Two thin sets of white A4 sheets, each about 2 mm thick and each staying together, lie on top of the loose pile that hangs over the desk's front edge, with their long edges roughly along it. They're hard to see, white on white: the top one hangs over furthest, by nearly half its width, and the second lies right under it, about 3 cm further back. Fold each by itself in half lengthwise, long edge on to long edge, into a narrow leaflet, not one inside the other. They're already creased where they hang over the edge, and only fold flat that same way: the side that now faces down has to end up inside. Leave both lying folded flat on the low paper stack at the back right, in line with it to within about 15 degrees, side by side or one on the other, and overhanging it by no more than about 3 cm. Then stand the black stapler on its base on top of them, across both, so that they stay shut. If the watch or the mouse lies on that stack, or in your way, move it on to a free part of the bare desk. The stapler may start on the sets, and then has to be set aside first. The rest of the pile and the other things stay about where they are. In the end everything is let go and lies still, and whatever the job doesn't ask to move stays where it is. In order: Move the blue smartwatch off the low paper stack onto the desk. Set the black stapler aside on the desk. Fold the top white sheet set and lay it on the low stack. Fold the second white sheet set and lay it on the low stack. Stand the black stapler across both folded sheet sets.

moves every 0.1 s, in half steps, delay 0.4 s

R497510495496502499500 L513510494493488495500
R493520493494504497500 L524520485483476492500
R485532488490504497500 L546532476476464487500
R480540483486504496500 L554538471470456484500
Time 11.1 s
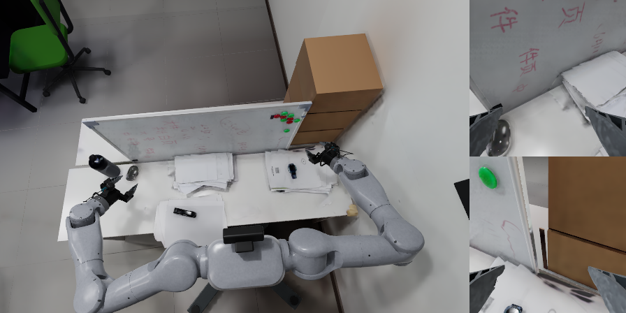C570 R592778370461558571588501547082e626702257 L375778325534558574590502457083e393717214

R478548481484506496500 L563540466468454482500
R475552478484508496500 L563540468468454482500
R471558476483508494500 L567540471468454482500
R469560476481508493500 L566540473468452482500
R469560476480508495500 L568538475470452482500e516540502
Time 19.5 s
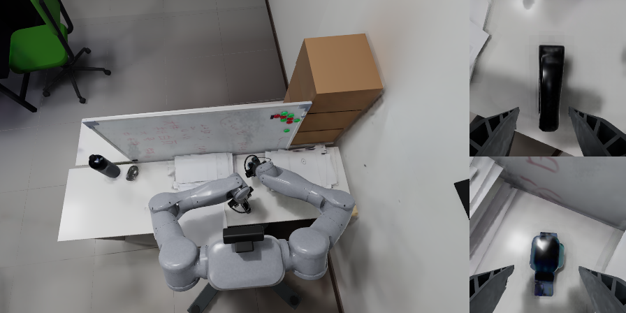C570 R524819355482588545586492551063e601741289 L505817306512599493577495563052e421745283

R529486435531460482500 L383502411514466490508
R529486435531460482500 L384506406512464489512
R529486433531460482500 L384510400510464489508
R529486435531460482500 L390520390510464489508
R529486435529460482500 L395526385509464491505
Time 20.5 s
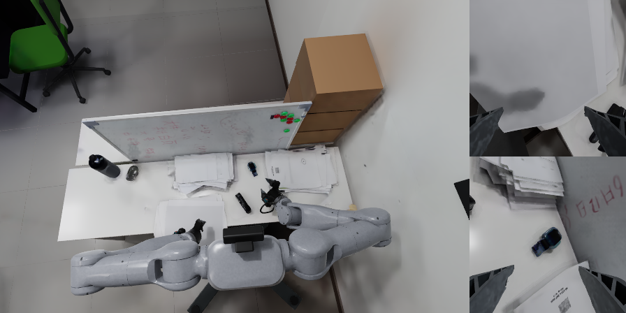C570 R535807327459558570521431569063e621721269 L455821268528589536522458588082e387707234

R520498472511484491500 L471526431501488494500
R510498487506492497500 L488512468501494496500
R506502497 L496506485
L503500496
L502500498
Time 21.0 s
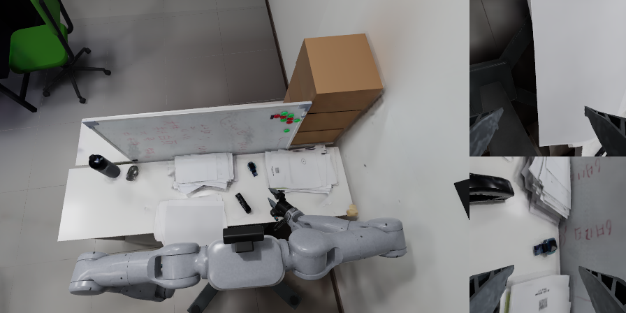C570 R539804316446548569496416555063e625714262 L441829246525583549498450586082e387709233

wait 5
L503508510515502496500
L503514523529506492500
L504526529544512490500
L505530537554516489500
L510532534546514490500
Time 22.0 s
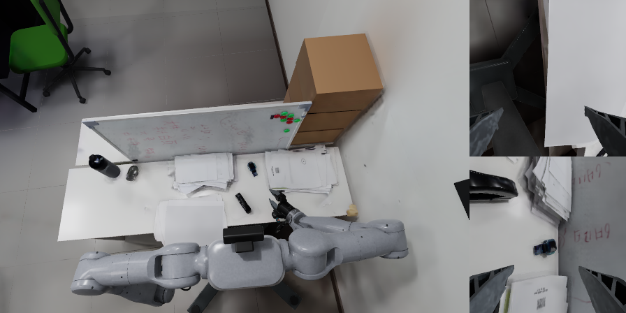C570 R540804315446548570495416554063e625713262 L441830245525581553497446584082e388715233

L512532534535510493500
L515528536521506495500e524546487
L517526537508504497500e516526488
L513522536
L514520534
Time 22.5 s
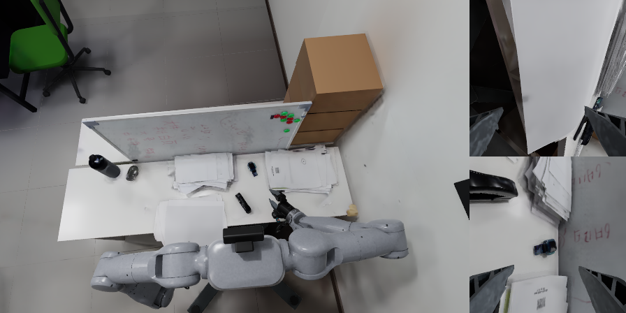C570 R540804315446548570495416554063e625713262 L442836253537555575498420560082e393731232

L509490523
L502462512
L498452502
L496456497
L497472495502500500487
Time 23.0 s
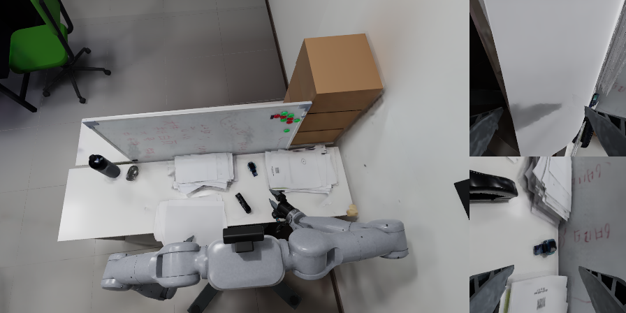C570 R540804315446548570495416554063e625713262 L447840262540550577498417555082e395737231

L499484494502500500487
L499492494500500500477e497492490
L499494494500500500484
L497496494500500500476
L499494492500500500483
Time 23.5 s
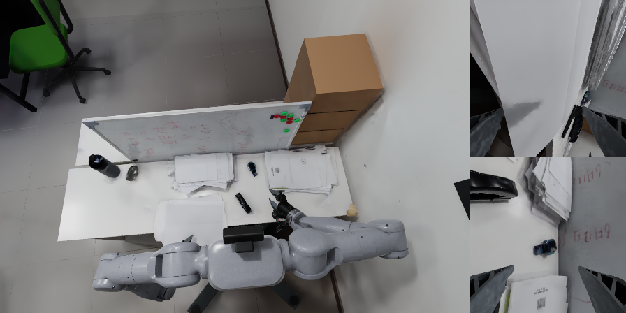C570 R540804315446548570495416554063e625713262 L446832261540549577498416554074e393731232

L499494494500500500475
L499496492500500500483
L499496492502500500476
L497496490502500500484
L499498494500500500482
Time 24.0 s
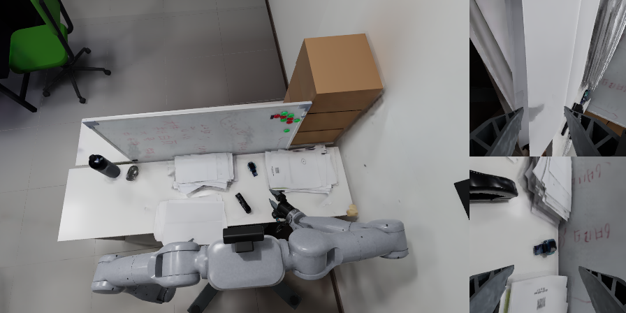C570 R540804315446548570495416554063e625713262 L447831259540550577498416555037e392730230

L499500496500500500490
L498500500500500500491
L498500500500500502491
L498500500500500500491
hold
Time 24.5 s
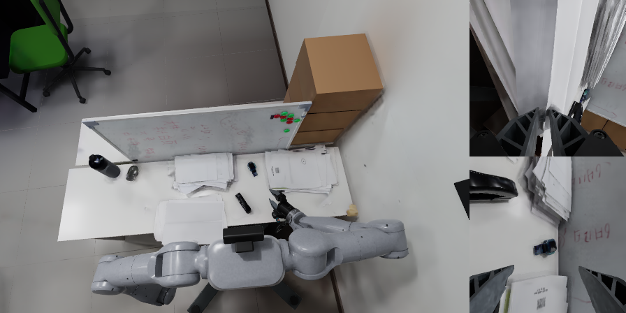C570 R540804315446548570495416554063e625713262 L447830258540549578497416554010e393730230

hold
hold
hold
L499472510
L499446520
